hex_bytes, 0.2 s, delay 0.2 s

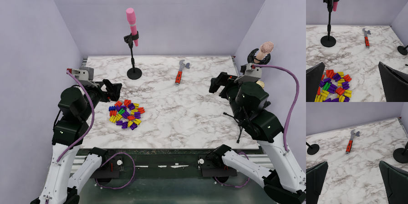R 291 544 420, 3 15 99, 98 18 -6, 87. L -173 549 409, 33 8 94, 91 -27 -30, 87. Camera 947, 0 86 51, 100 0 0

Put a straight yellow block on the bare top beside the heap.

80080080080080080000071C7B68A68B966B814000
